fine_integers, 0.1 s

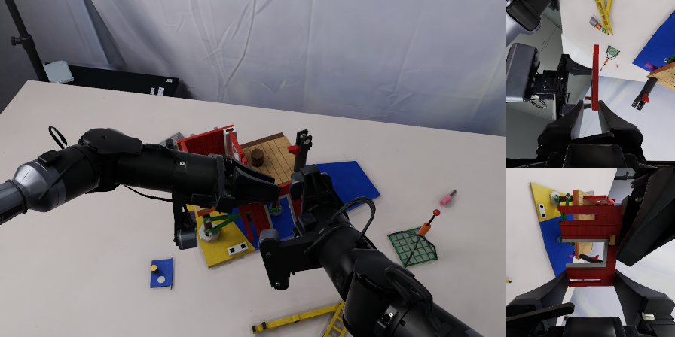R 303 -81 253, 80 32 -50, 40 34 85, 71. L 296 -23 282, 17 -94 -31, 79 31 -52, 25. Camera -16 -55 734, 60 10 -79, 16 -99 0
30318,-8106,25316,11244,19913,10191,7130,29575,-2273,28224,8383,19465,-12849,2518

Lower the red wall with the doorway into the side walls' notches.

30314,-8093,25318,11247,19913,10200,2980,29945,-2940,27939,8414,19386,-12681,2380
